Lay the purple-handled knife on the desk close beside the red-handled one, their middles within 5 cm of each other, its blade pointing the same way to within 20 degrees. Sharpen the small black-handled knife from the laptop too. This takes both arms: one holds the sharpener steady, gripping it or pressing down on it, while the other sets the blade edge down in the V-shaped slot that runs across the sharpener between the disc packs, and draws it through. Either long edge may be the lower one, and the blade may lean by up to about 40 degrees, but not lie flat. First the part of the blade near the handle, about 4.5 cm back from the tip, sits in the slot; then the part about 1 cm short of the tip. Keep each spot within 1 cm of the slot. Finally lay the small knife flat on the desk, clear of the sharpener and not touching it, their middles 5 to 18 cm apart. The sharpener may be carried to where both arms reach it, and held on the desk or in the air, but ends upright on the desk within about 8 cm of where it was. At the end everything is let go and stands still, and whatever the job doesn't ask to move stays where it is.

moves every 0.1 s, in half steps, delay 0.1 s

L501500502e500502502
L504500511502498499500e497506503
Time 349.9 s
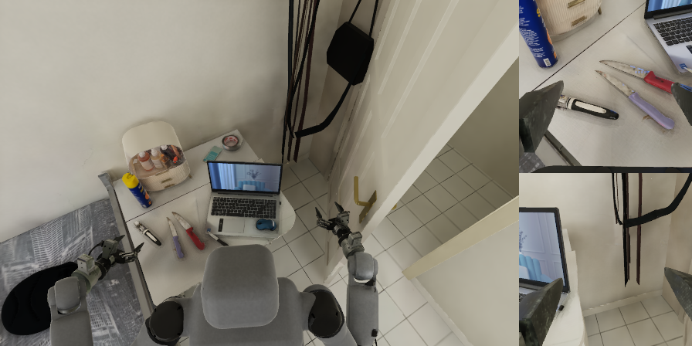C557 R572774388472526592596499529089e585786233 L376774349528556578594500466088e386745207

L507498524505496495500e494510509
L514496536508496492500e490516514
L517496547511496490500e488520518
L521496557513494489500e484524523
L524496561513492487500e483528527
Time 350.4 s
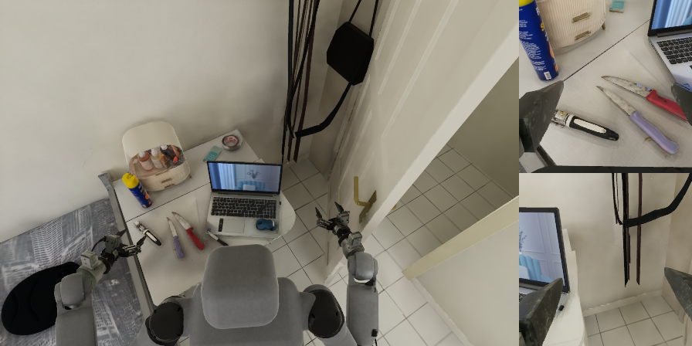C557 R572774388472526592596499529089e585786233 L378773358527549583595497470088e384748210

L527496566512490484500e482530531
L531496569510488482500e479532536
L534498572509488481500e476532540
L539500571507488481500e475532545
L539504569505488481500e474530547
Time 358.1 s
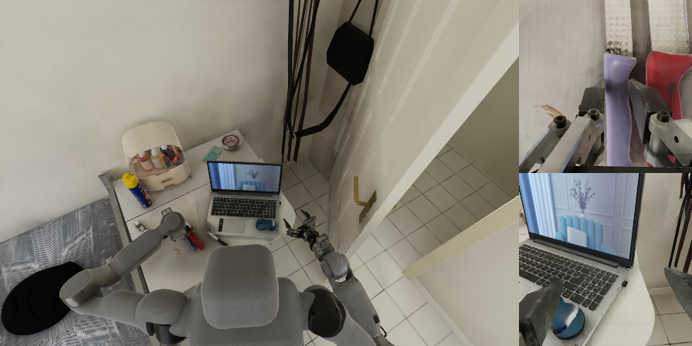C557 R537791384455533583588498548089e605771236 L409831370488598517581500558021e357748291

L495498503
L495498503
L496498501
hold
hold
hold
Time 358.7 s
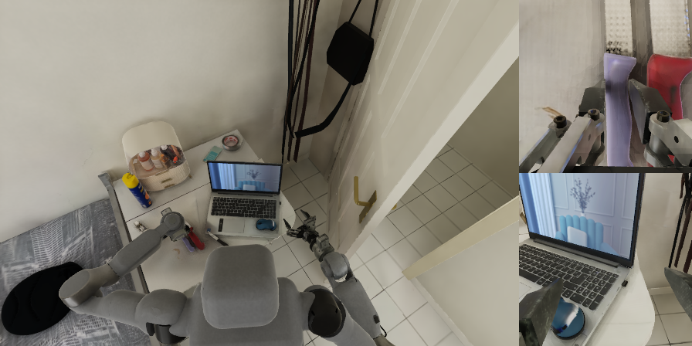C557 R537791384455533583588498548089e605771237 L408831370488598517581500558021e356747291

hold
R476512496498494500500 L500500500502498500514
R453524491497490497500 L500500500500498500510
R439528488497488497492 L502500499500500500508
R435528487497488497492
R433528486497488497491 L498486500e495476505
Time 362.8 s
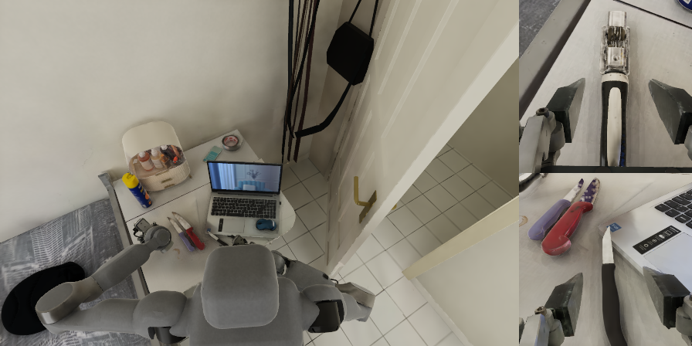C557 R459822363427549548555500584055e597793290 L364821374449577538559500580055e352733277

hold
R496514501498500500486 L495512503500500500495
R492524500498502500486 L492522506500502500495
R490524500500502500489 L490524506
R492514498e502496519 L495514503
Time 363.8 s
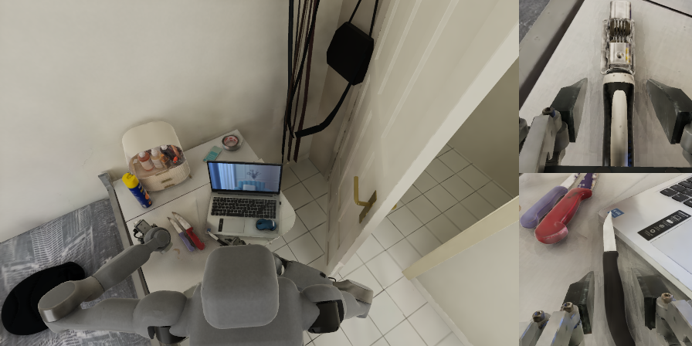C557 R457829363428550548555500583035e596793293 L362827375449577538560500580051e352734278

R498510501e505492522 L502512500
R500512500 L498508501
R500508500 L500506502
R500504500
hold
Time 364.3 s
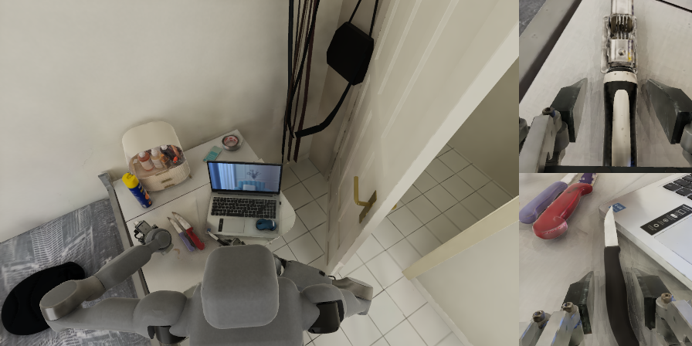C557 R456831363428550548555500583035e597792295 L362829375448576538560500580051e352735279

hold
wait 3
R500500500500502500487 L500500502500502500481
R500500500500502500487 L500500500500502500481
R499500498500500502469 L499502498500500500460
R499500498500500502475e506492516 L498500500500500500463
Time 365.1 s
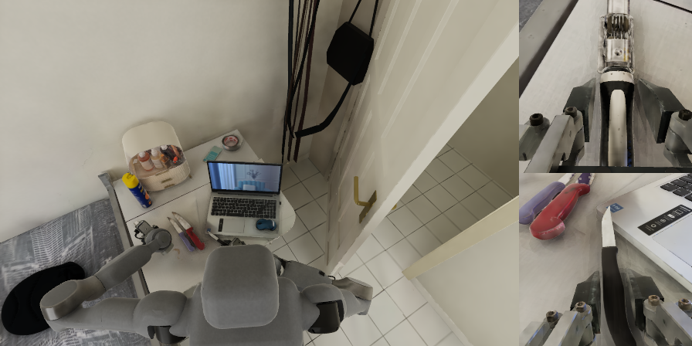C557 R456831363428550549556500583020e597792295 L362829376448576539560500580032e352735279

R500502498498500500485e507490520 L500500500500500500473
R504504501500500498485 L500500500500500500473
R504490501500500500485 L502492500500500500473
R504478499 L502482499
R504468499 L504476499
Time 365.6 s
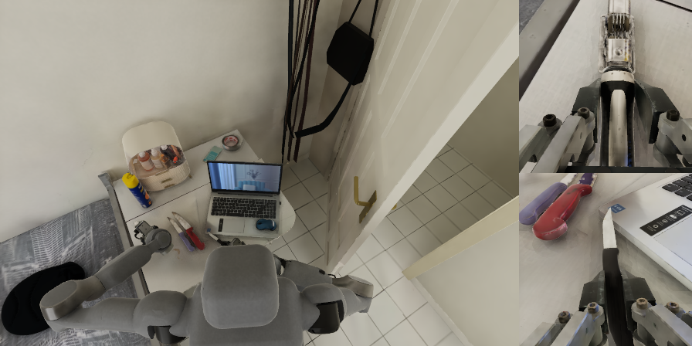C557 R456830363428550548556500583016e597791297 L362829375448576539560500580028e352735278

R504464501e512482526 L506472501
R489460502490500508490e504486534 L513476499502516499490
R475456500481500512490 L518478494502530499490
R462454503475500517490 L520484486500536500490
R453454505473500520490 L526490486500538500490
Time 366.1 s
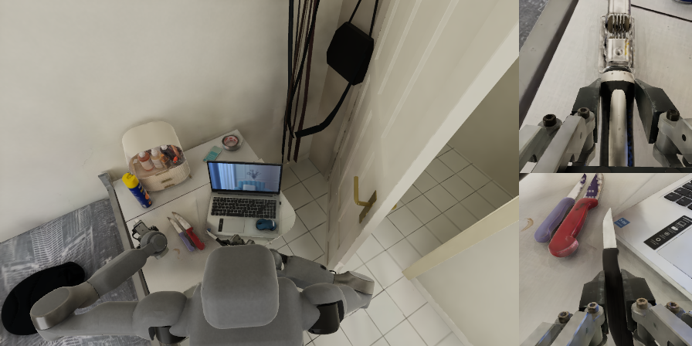C557 R454823362426552542555512582016e597790301 L364824375455576546571499571028e352729272

R455462508471500520490e479500546 L526492486500536500490
R454468510471500520490e481492553 L525494483498536500490
R456476510473500518490 L524494485500536500490
R453480505471500518490 L520494484500534500490
R452482505469502517490e474498541 L523496483500534500490
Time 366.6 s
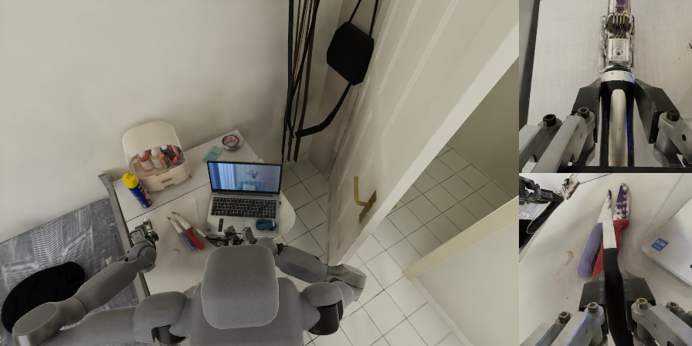C557 R443815361417548528550544575016e591792308 L370822372472576559590499543028e353717260

R451480507469502519490e478492548 L522496487500536500490
R455486508473500516490 L520498484498536500490
R452490505471498518490 L516498485500534500490
R450490504469500519490e470500532 L513496487500534500490
R453490507469502517490e473496537 L516498485500534500490
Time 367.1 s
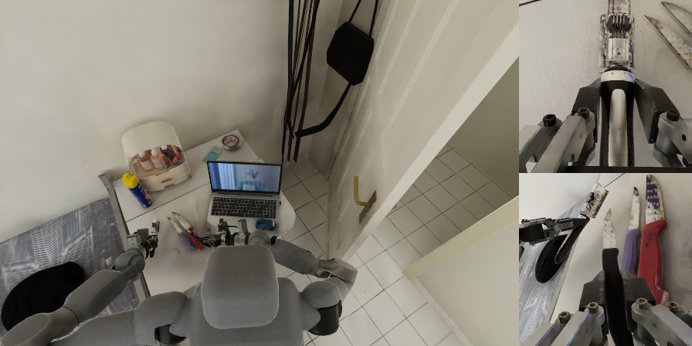C557 R431811361409538515539571559016e583794314 L377821368494576565599499510028e356709252

R453494505470500515490 L513496489501534502490
R450492502469498517490 L513496489500534502490
R450494504469500517490 L513496487500534500490
R451494507469500517490e465500527 L513494491502534500490
R450496502467500517490e466496529 L513492491502534500490
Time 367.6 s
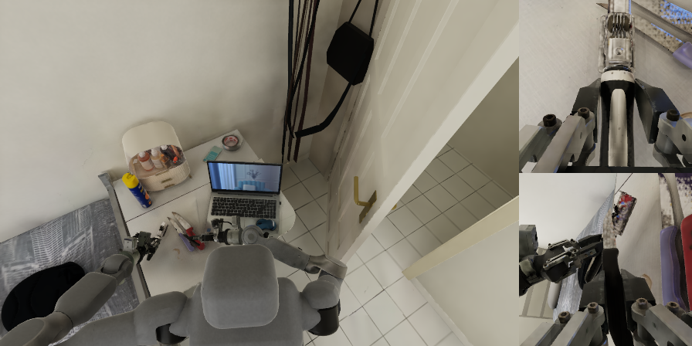C557 R419808361403525506525590536016e574796318 L383820365516576563597499477028e357704249

R453500505472500514490 L512490493502532500490
R467500500482500508490 L503492497502518500490
R473502502486500507490 L502494499502514500490
R473500502484500506490e485488527 L509492496500518500490
R473500502484500506490e488484534 L506492499500516500490
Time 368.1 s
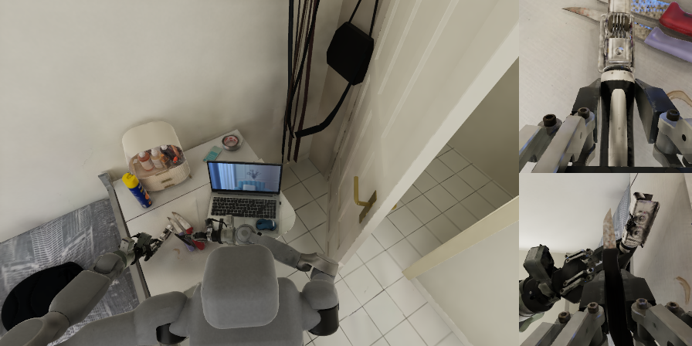C557 R410807362401514502514598517016e567797320 L386819362530576558590499456028e358703249

R479500501491498504490 L504492501502514500490
R484502500491498502490 L504496501502510500490e500494508
R487502501494500501490 L504494501502508500490e501492506
R487500501496500501490e498484526 L506492499500508500490
R488500499e501480531 L506490499500506500490
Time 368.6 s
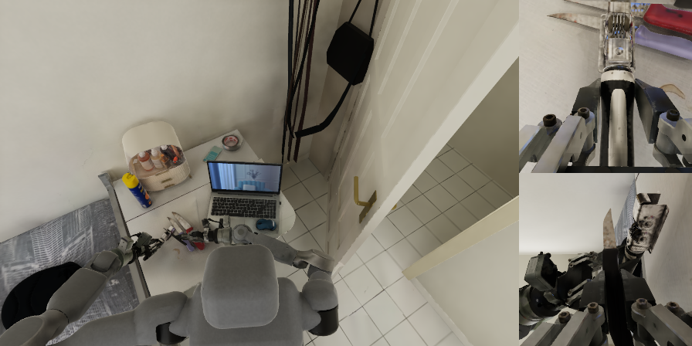C557 R405806362400510500510599509016e564796324 L388818361535576555585499447028e357703250

R492504500498498500490 L504488499502506500490
R493506502 L506488499502506500490
R493506502 L506490501
R494500501 L504494501
Re504488517 L504496501
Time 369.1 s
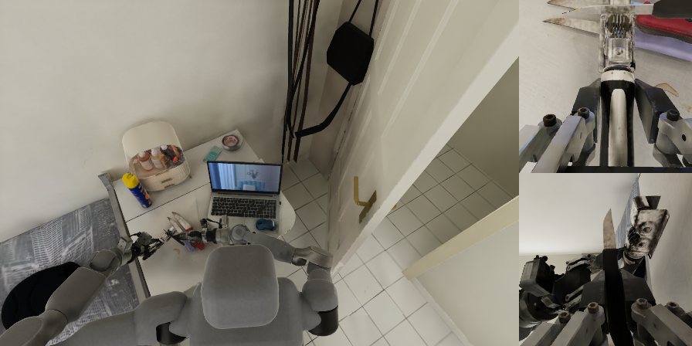C557 R404806362400508500508599507016e563794327 L388816360537576554583499444028e358702250

Re505488515 L504496501
R500504500 L504496501
R501506502 L503498503
R501504502 L503498503
L501498502
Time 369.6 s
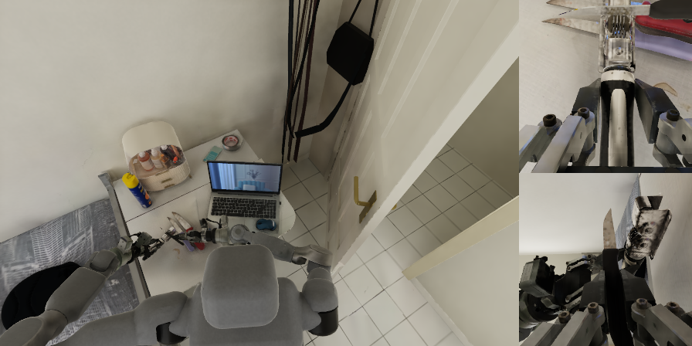C557 R403806362400508499508599507016e563793328 L388816360537576554583499444028e358702249

hold
hold
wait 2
R501508504
R502514507
R502518507
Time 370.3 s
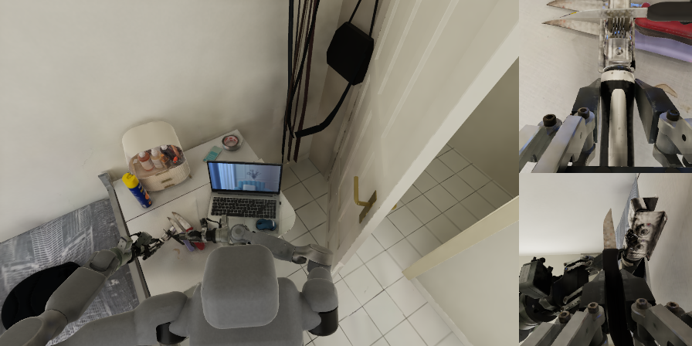C557 R403807362400509500509599507016e563793329 L389816361537576554583500444028e358702249

R500516502
R500514500e502492511
R499512498e501490513
R498514500
R500516502
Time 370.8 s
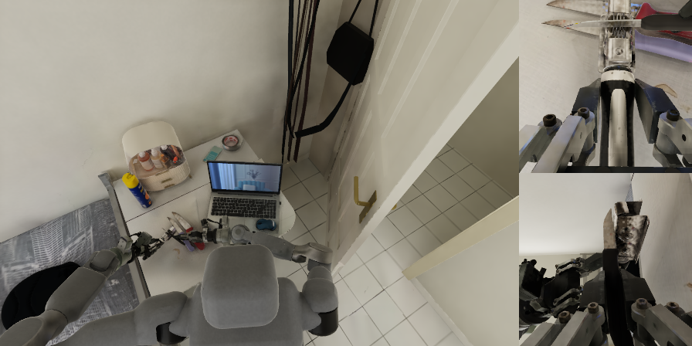C557 R404811363400509499509599507016e563792330 L389816361537575554582500443028e358702249

R500510500
R500506500
R500504500
R498504500
R498504500
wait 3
R510502494
R517502488
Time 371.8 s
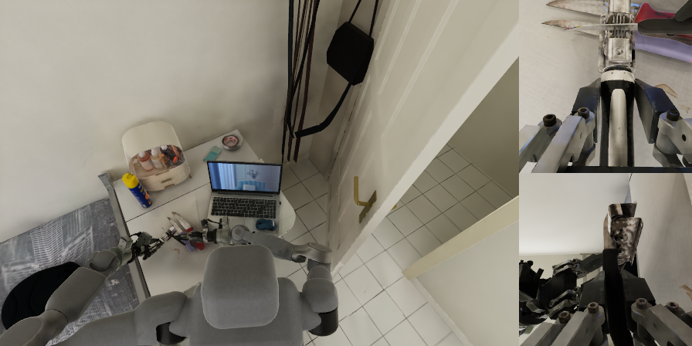C557 R404812363400509499509599507016e563792330 L389816360537575554582499443028e358702250

R522502485
R522502485
R515502489
R513500491
R515500489
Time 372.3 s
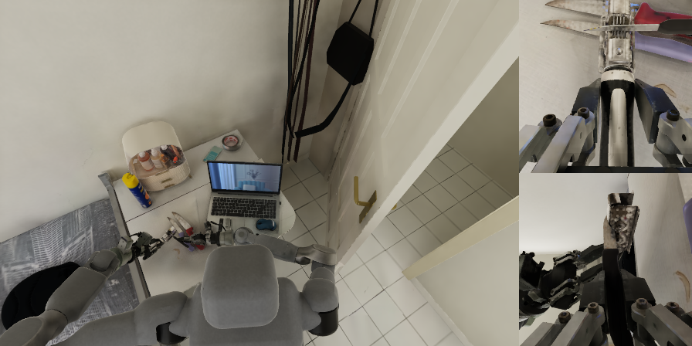C557 R408812360400509500509599507016e568792328 L389816360538576554582499443028e358702250

R515500489
R515500489e518492502
R515500489e518492502
R515502489
R510500492
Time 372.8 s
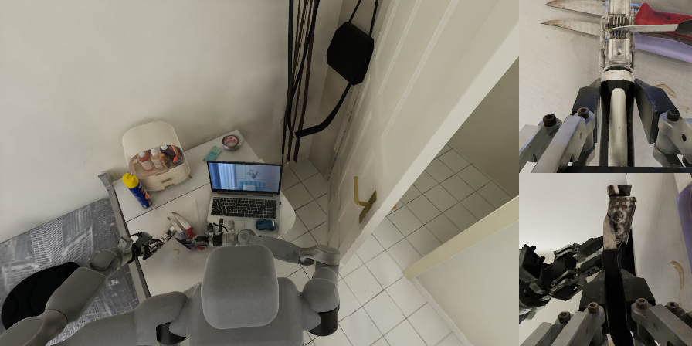C557 R411812358400509500509599507016e571791328 L389816360538575554582499443028e358702250

R505500495
hold
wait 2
R508492494 L500504500
R513482491 L500510500
R510486484512498493490 L498512501
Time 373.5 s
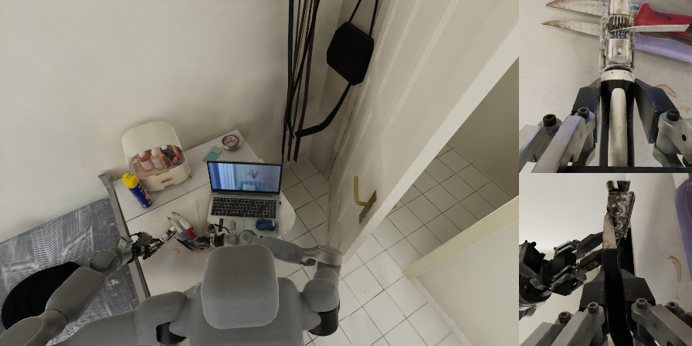C557 R413812357400509500509599507016e573791328 L389816361537575554582500443028e358702250

R503490478528496486490 L496510501
R495494476532496485490 L493510504500498500490
R493498478532494485490 L490510506500496500490
R493504480533494483490 L490512506500494498490
R494502484535494484490e493494513 L488514505500492498490
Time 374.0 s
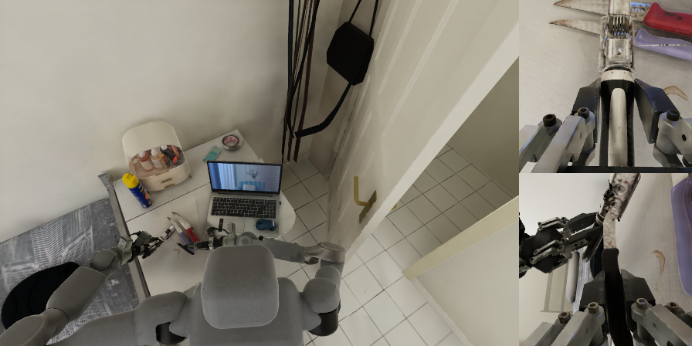C557 R413814353403524501523592531016e575788330 L387817363536575556584500445028e357703251

R494504482533494483490e491496510 L488518505500492500490
R490502483532494485490 L488518507500492500490
R488502483532494485490 L488520507500492498490
R490504483532494485490 L486520509500490498490
R490506483532492485490 L484524506500490498490
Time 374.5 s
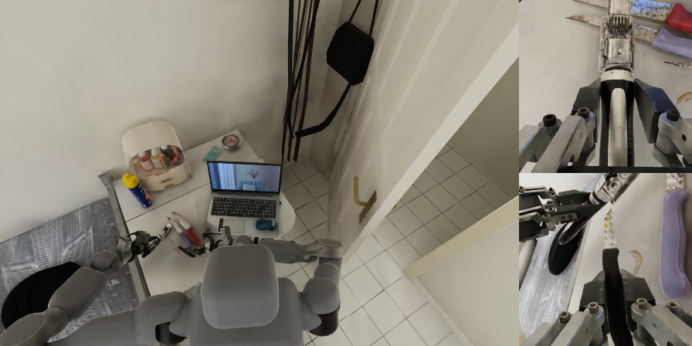C557 R413819351408539508536573558016e573785334 L383820366532574560588501452028e356705252

R489508485533492483490 L486524507500490498490
R491508487533494483490e474498512 L486526505498490500490
R489506485532494485490e473502510 L490524506500490500490
R490510483530492485490 L493524502500492498490
R490512483533492483490 L496524499499494498490
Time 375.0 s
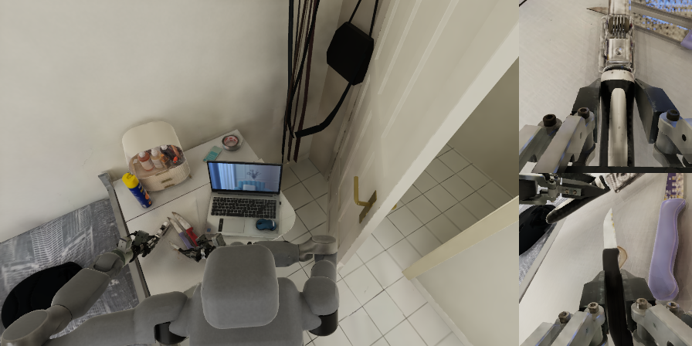C557 R413824349416551518544546578016e568784337 L379825368527572564592501460028e355708254

R491510487532494485490 L496520499
R491510486526494486490 L499516498
R493508488519494490490 L499512498
R492502492511496496490 L501510496
R493504494 L501508496
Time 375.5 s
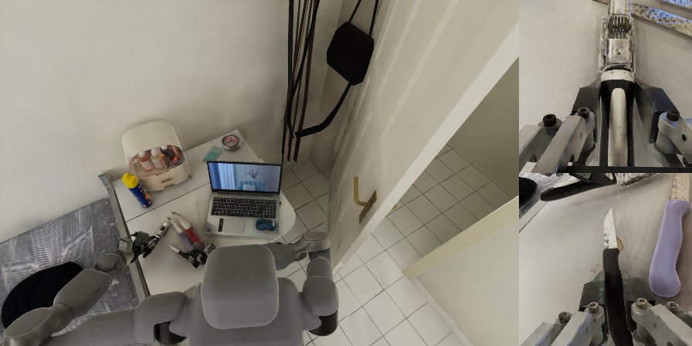C557 R413829348422556527545521587016e562783341 L379828369526572564592501462028e354710256

R493506496502498499490 L503508497
R495506497 L501508496
R495504497502498499490 L501508496
R495504497 L501508496
R495500497 L503508497
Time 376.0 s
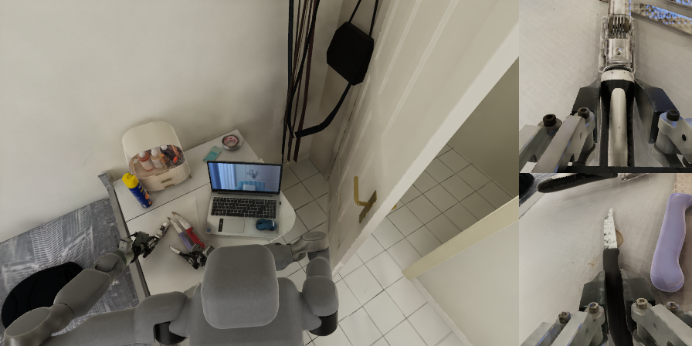C557 R412831348422557528544518588015e561783341 L378828369526572564593501462028e354710256

R495498497 L503508497
R494496499 L500504498
R494496499
R495496497
R495496497
R497496497
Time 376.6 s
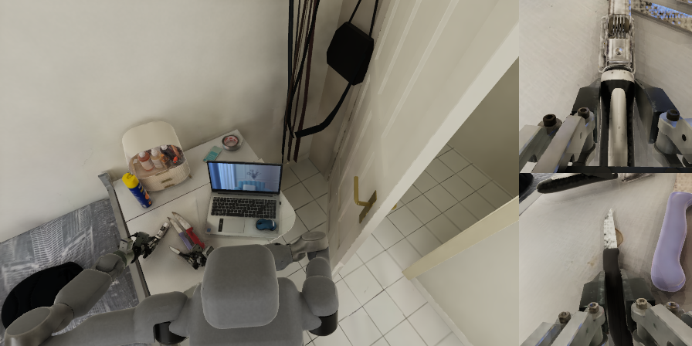C557 R412831348422557528544517588015e561783341 L378829369526573564592500462028e354710256

R498496500
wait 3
R498498500502500500515 L500500498500500500517
R498498500502500500515 L500500498500500500517
R500498500500500500513 L500498500502500500515
R502500500500500500505 L500498500500500500506
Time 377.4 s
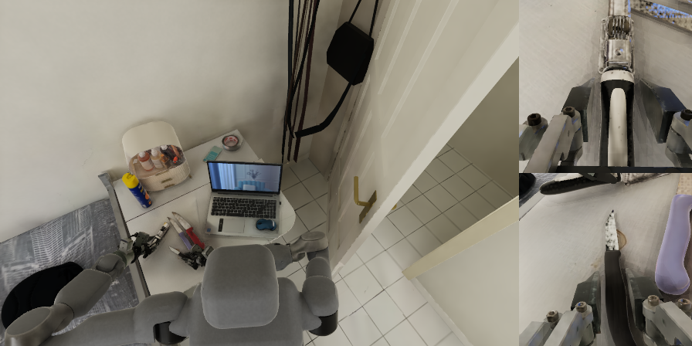C557 R412831347422556528544517588027e561783341 L379829369526572564592500462040e354710256

R504480499 L499482494
R509462496 L498460491
R521440491 L494438484
R532430487 L492428473
R525436490 L493438478
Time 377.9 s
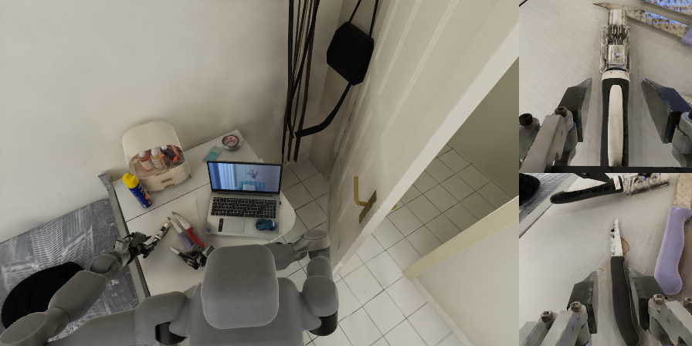C557 R415823345422557528544517588029e562782342 L377821365526573563592500462043e356705252

R514446495 L498450489
R506472499 L505472497
R501488502 L502488500
Re501492506 L504498501
R503502503 L503498503
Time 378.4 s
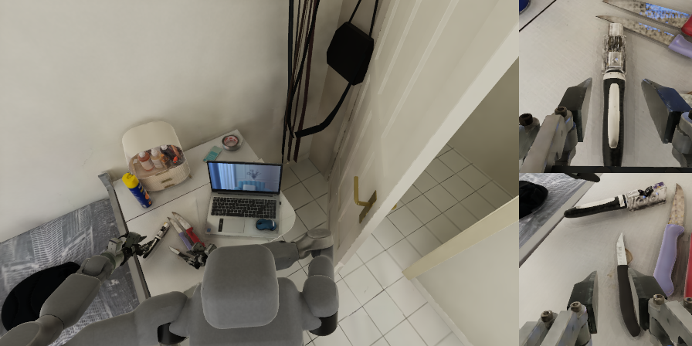C557 R417814344422556527544518588029e565780343 L376813363526573563592501462043e360698246

L503498503
hold
hold
hold
hold
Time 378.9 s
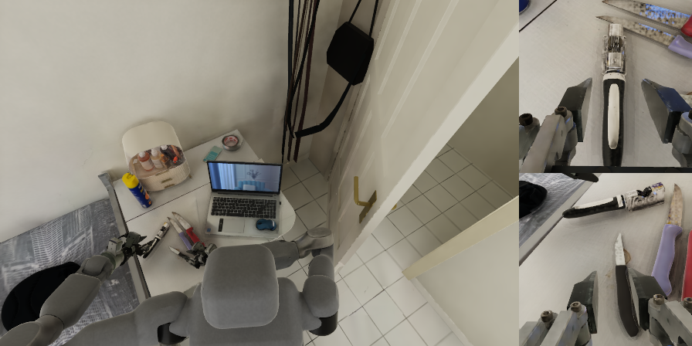C557 R417815344422556528544517588029e565779343 L376813363526573563593500462043e360698246

hold
hold
hold
hold
hold
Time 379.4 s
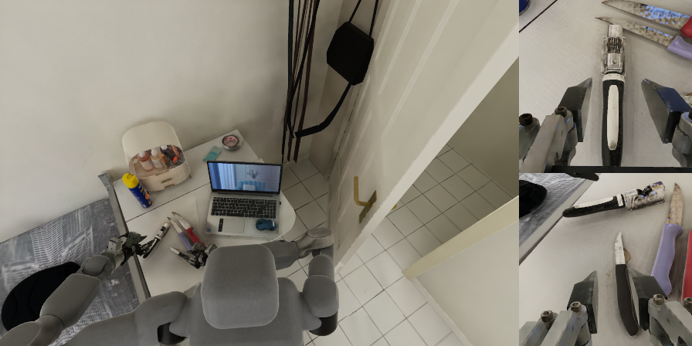C557 R417815344422556528544517588029e565779343 L376813363526573564592500462043e360698246

hold
hold
hold
hold
hold
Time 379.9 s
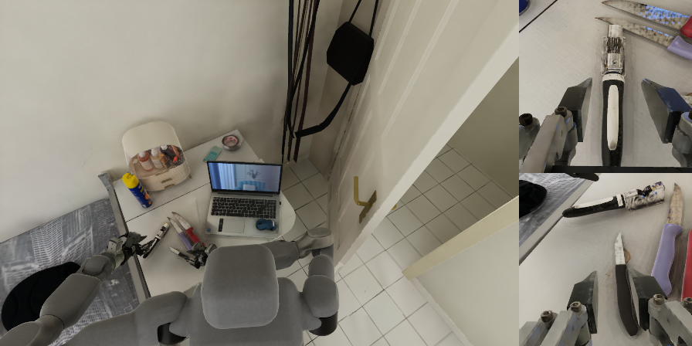C557 R417815344422556528544517588029e565779344 L376813363526573564592500462043e360698246

done
